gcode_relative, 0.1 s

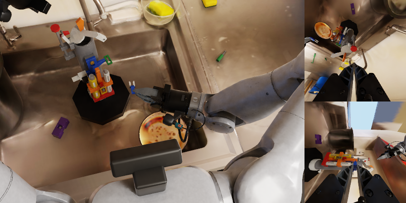R 349 -25 314, 45 89 3, -3 -2 100, 7. L 528 163 510, 30 -30 -90, 71 70 0, 0. Camera -71 19 1115, 43 -9 -90, -21 -98 0

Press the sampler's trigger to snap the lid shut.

T1 G91 G1 X0.0 Y0.0 Z0.0 A0.0 B0.0 C0.0 S0.0
T2 G91 G1 X0.1 Y-0.2 Z-1.2 A0.1 B0.0 C0.1 S0.0
